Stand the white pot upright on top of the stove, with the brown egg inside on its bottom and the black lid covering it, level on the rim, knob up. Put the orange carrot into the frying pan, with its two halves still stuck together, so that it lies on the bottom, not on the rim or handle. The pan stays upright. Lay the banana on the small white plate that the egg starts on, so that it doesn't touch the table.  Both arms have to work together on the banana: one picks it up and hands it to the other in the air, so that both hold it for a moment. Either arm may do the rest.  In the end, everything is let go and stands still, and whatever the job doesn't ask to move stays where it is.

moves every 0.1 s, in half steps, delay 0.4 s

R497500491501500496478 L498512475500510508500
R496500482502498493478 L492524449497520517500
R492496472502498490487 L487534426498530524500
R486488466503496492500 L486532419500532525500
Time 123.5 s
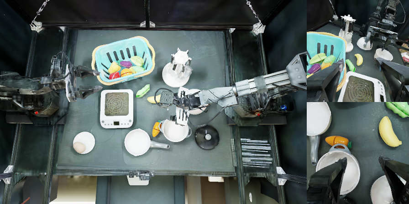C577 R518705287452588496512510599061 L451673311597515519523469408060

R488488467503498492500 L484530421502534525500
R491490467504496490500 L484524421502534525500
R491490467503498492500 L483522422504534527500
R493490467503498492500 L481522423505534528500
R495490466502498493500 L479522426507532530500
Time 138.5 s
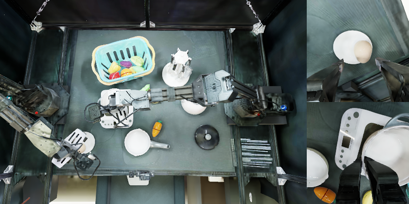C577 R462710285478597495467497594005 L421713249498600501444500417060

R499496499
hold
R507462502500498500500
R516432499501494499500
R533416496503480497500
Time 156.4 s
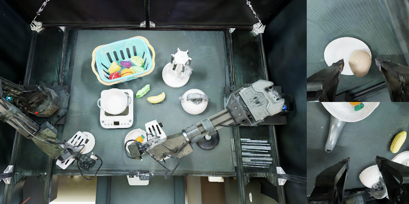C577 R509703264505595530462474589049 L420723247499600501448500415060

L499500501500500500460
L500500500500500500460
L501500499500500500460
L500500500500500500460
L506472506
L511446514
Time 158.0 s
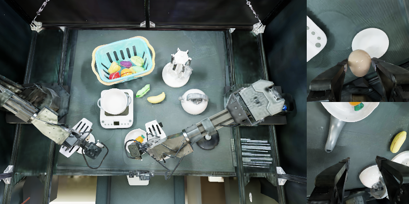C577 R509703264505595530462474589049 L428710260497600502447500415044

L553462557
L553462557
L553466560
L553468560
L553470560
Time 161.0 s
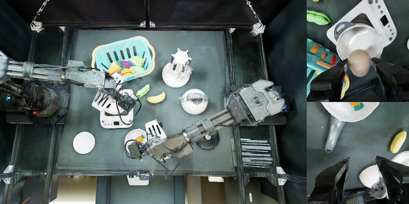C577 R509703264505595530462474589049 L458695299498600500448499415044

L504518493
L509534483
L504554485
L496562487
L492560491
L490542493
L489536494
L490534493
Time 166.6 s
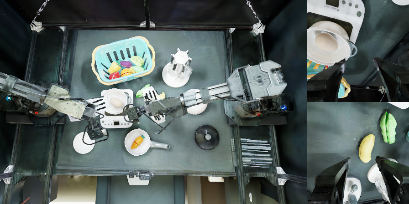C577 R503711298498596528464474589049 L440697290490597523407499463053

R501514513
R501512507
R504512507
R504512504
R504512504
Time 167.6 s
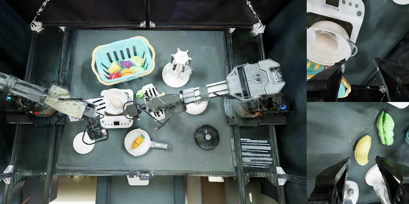C577 R503713301497596527464474589049 L440697290490597523407499464053

hold
R499516504501498501500
R498528510501496501500
R498532513500496500500
R500528514500496500500
R500522511
R498518507
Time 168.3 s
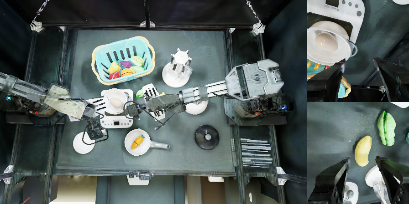C577 R503715302497596527463474589049 L440697290490597523407499464053

R500516506500498500500
R500516508
R500516508500496500500
R500514506
R500508503
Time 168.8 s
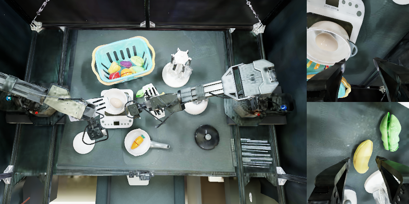C577 R503720304497596527461474588049 L440697290490597523407499464053

hold
hold
hold
hold
R499500501500500500460
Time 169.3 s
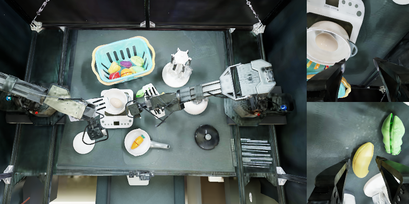C577 R502723305496596527460474588049 L440697290490597523407498464053

R500498500500500500460
R500498500500500500465
R500500500500500500469
R500500500500500500470
R500500497500500500470
hold
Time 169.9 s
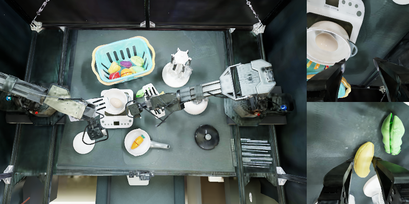C577 R502723305496596527459473587032 L440697290490597523407498464053

R500470500499502501490 L507484493501506499506
R500436500499506501490 L513468485501512499506
R497432497494520506490 L529464472503518497500
R490442493493534510490 L539466462503520497500
R489458489491544511490 L545478457503520497500
R488462484491546511490 L547484457503520497500
R488466481490546510490 L547488457501518496500
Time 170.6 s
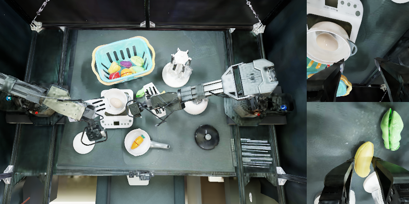C577 R504719305499596527461475588031 L440695289490596524405498468058

R488470479490546510490 L547490457501518496500
R486472477491546508490 L549492456501516496500
R488478476493548507490 L549494456503516497500
R489482474494546506490 L549494456503516497500
R489486474493546504490 L549494456501514496500
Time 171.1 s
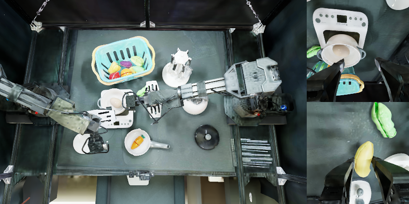C577 R504714302503598521492480598030 L449692280494596528402499482058

R489488472493544504490 L549496456501514496500
R491488473494546503490 L550496457501514499500
R489488472494544503490 L550496457500514497500
R491488470494544503490 L550498457501512496500
R489488469496544501490 L550496457501512496500
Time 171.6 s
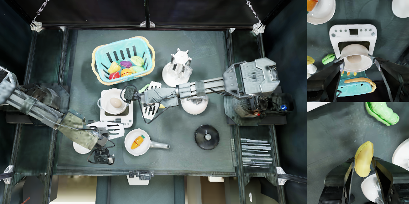C577 R503711298506599514525485596030 L457693272496595530400499492058

R491488467496544499490 L550498457501512496500
R491488467496544499490 L549496458500510497500
R491488464496544499490 L550496460500508497500
R491488464497544500490 L552496461500508497500
R489488466497544497490 L553496463501508496500
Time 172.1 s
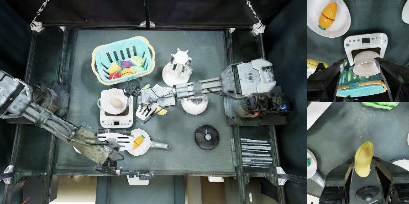C577 R503710292511599507560488579030 L467695263499594533400498502058

R489488466497542497490 L554494464500508494500
R491488464499542496490 L554494467499508496500
R492488466499542496490 L557494470499508496500
R492488466499544496490 L558494474499506496500
R492486466500544494490 L561492485499506496500
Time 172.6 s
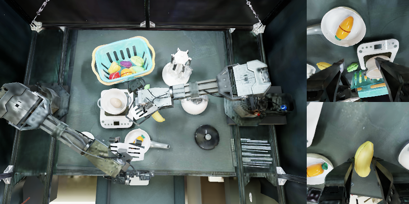C577 R502709287515599499584487553030 L477698255500594535400497508058

R492488466500544492490 L562490495499504496500
R492486469502540493490 L556488515
R492486469500532494490 L548484529
R493488476500526497490 L539480535499500493500
R493490482499516499490 L527478522499500493500
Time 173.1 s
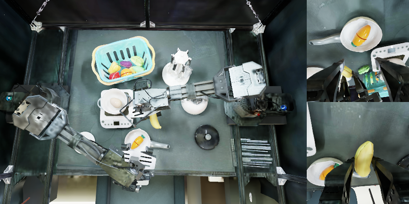C577 R502708281520598492596482521030 L488701249502594535401496515058

R493488484501514499490 L520478517497500494500
R493488484501512499490 L515476516497500494500
R493488484501514499490 L517476520497500494500
R493488484501512499490 L517476523497500494500
R496490484500512497490 L514476523497500494500
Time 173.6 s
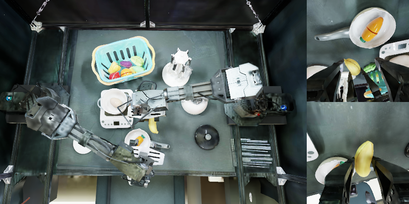C577 R501707277523597488597477499030 L494702254502593536401496515058

R495490483500512497490 L512476524
R495492486500510500490 L511474520497500494500
R496490487 L508468514497500494500
R496490490 L507468510497498494500
R497490491 L506468509497498494500
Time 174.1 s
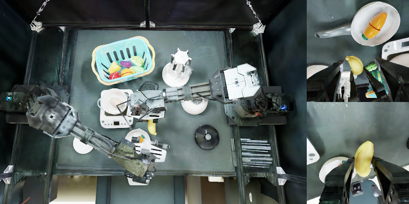C577 R501707276524596486596474489030 L496703256502593536401496516058

R497492491 L506468506499500493500
R497490491 L508468506497500491500
R499492493 L506474503497500494500
R496490496 L504480504
R496492499 L501494501
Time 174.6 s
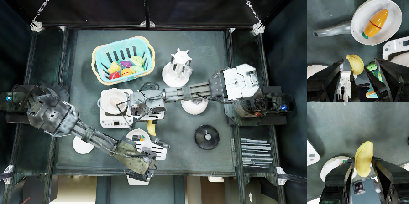C577 R501706275525596485595473486030 L496703258502593536401495516058

R497494500 L501494499
R499496501
R499494499
hold
hold
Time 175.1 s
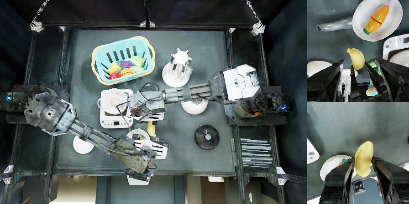C577 R501706274524596485595474486030 L497700259504593535401498516058

hold
hold
hold
L503512511500496500500
L505520523500494500500
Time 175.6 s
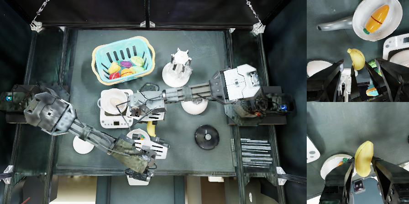C577 R501705274524596485596474486030 L497700259504594535401498516058

L507530530500492500500
L504530530500492500500
L501528524501494501500
L500522517501494501500
L501518516
L500522514
L501524516500494503500
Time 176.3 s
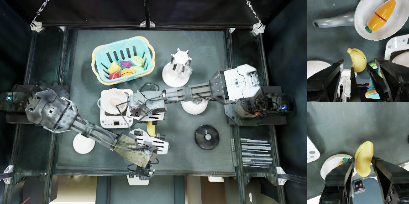C577 R501705274524596485596474486030 L498703263504594535401499513058

L500524517500494503500
L498522513
L496522507
L494518503
L494520503
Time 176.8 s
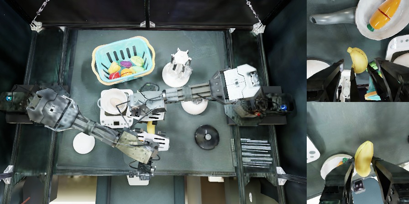C577 R501705274524596485596474486030 L499705265503594535401500511058

L496518501
L496516499
L496518501
L497514500
L497510503
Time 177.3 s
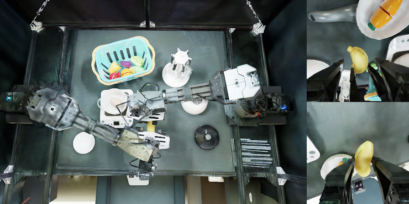C577 R501705274524596485596474486030 L499706266503594535400500510058

L499506501
hold
hold
hold
hold
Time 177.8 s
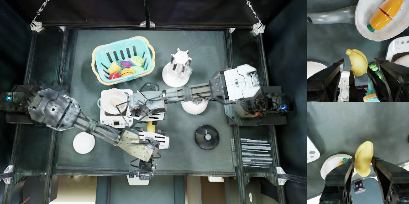C577 R501705274524596485596474486030 L499707267502594535400498509058

L500500500500500500460
L500500500500500500460
L501500501500500500460
L499498499500500500469
L500500500500500500470
L500498500500500500471
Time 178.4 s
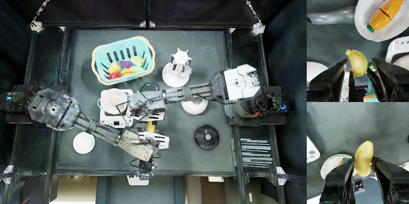C577 R500705274524596485596474486029 L499708267502594535400498509039

L499500499500500500471
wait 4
R501502501500500500522
R501502501500500500522
R503502500501500499518
L503496500
hold
hold
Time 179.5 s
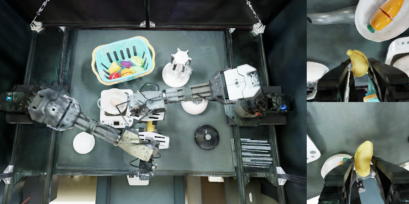C577 R500705274523596485596475486039 L499708267502594535400498509031

L501496499
R498476518 L489504480
R498452535 L479508464499496499490
R494454531 L481506466
R518466527499500504500 L461502471499494499490
R544476519500498506500 L441500482499490499490
R566484511500496506500 L428492489499486499490
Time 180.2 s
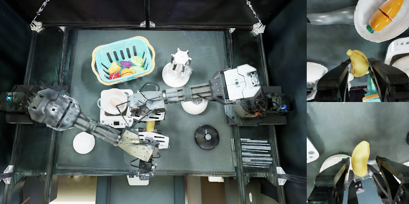C577 R501704275525596486595473487050 L498708266501594535400498507031

R575492503501494504500 L427488488497486497490
R578498500503492506500 L422490486497488497490
R578502491504490507500 L421492487497488497490
R578506486504488507500 L421492487497488497490
R578508483504486507500 L421494487499488499490
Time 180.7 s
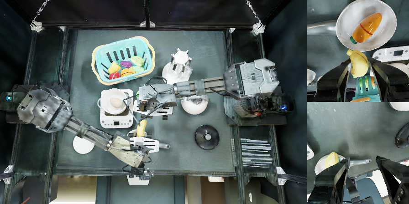C577 R509697278523596486596476488050 L486710262497593536400497499031

R577512481504484507500 L421496487499486499490
R575512480506482509500 L421496487499486499490
R575514477507480510500 L420496486497486500490
R573516477507478510500 L421498485499488501490
R573520474510478510500 L420500483500488500490
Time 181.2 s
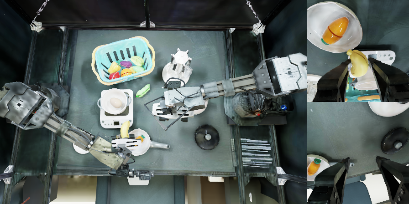C577 R526696276517598490598482495050 L469710260495594535401499489031

R571522473510476510500 L420502483500486500490
R571524473513476510500 L420502480500486500490
R571526470513474510500 L423504480499486501490
R567530469515472510500 L423504478499488501490
R566534470517470512500 L421506479500488500490
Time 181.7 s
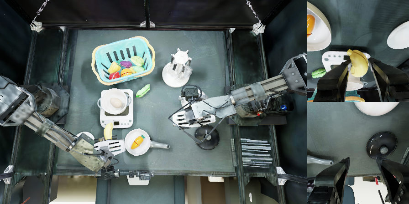C577 R543697271509600497599491510050 L452709257491593534403499477031

R543526481513480507500 L448506486500492500490
R534528484513480504500 L454506487500492500490
R531532486515482504500 L456508487501490501490
R534534481514480506500 L455508485501492501490
R524528488511486503500 L465506487
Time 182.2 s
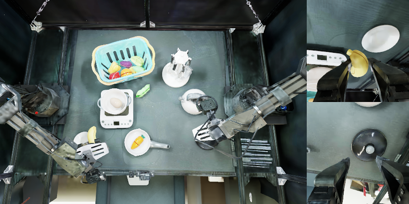C577 R558700263498600506596500530050 L436709253488594533405499467031

R516528493510488502500 L472510491501496501490
R509530497511488500500 L476512493
R510534499511488500500 L479514493500494500490
R510532499511490500500 L480514494
R508530500511492500500 L482512493
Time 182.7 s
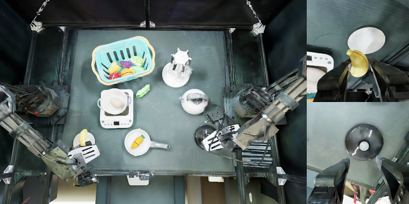C577 R564704259491599512591503541050 L428710250486593533407500462031

R508530500511492500500 L482512493501496501490
R507530502511490500500 L482512493
R508528503510492499500 L485512496
R506522503509496497500 L489510500
R503516506506500497500 L493508501
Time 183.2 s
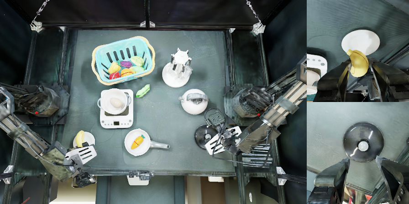C577 R566708258487598515588504548050 L425712249485593533409500459031

R501514504 L494508500
R503514506506500497500 L494508500
R501514504 L493508501
R501510504 L496506501
R501506504 L497506500
